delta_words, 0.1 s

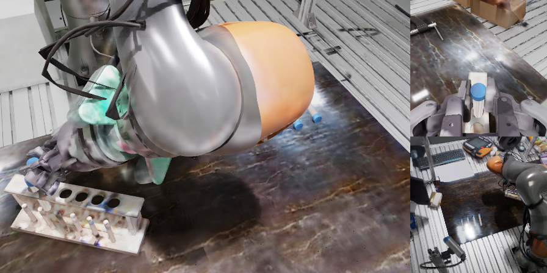R -263 452 342, -80 57 17, 20 0 98, 19. Camera 607, 0 75 66, 100 0 0

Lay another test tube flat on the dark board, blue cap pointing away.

R right 1 up 18 near 1 tipaway 0 close 18
